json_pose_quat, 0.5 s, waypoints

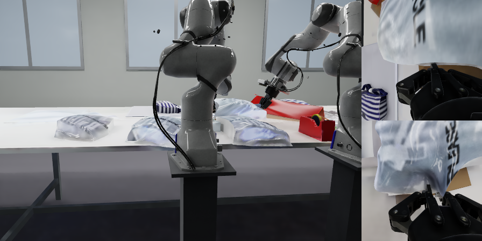R 668 -197 67, 6 53 -85, 100 -9 1, 22. L 694 80 70, 54 -32 -78, -82 0 -57, 0. Camera -928 453 323, 98 -10 -19, -10 -99 0
{"right": {"position": [0.668, -0.197, 0.067], "rotation": [0.182, -0.710, -0.648, -0.206], "gripper": 0.022}, "left": {"position": [0.694, 0.080, 0.070], "rotation": [0.099, -0.632, 0.701, -0.316], "gripper": 0.000}}

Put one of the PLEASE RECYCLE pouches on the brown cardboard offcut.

{"right": {"position": [0.670, -0.180, 0.030], "rotation": [0.204, -0.700, -0.648, -0.221]}, "left": {"position": [0.696, 0.055, 0.026], "rotation": [0.077, -0.619, 0.705, -0.338]}}
